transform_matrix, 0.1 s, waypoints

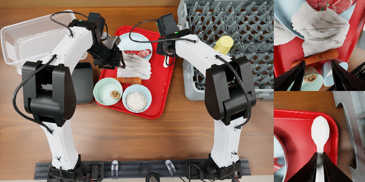R 491 -121 49, 41 -12 -90, -23 -97 2, 12. L 399 99 81, -9 -46 -88, -13 -87 47, 51. Camera 66 30 789, 30 -1 -95, -2 -100 0
right matrix: 0.881 -0.231 0.412 0.491 -0.201 -0.973 -0.116 -0.121 0.428 0.019 -0.904 0.049; gripper: 0.012
left matrix: 0.988 -0.129 -0.091 0.399 -0.156 -0.874 -0.460 0.099 -0.020 0.468 -0.884 0.081; gripper: 0.051

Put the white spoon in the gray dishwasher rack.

right matrix: 0.871 -0.224 0.438 0.495 -0.198 -0.974 -0.106 -0.119 0.451 0.005 -0.893 0.070; gripper: 0.009
left matrix: 0.988 -0.124 -0.092 0.399 -0.152 -0.878 -0.454 0.099 -0.024 0.463 -0.886 0.081; gripper: 0.050
